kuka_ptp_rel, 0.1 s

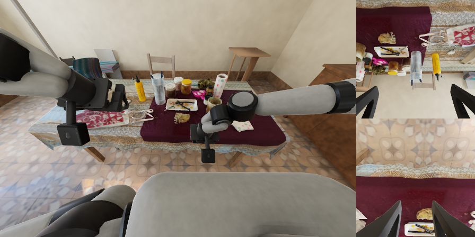R joints -76 53 -90 -132 -41 -10 -67, 330 -37 230, 17 1 -99, 0 100 1, 37. L joints 59 89 124 -126 35 -71 -99, 314 254 442, 55 -5 -84, 5 100 -3, 89. Torso joints 709. Base. Camera 63 59 648, 69 0 -72, 1 -100 0

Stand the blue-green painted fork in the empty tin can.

R: GRIP(36.3)
L: GRIP(89.3)
SET_base({forward 5.3, left 0.9, turn_left 0.02})
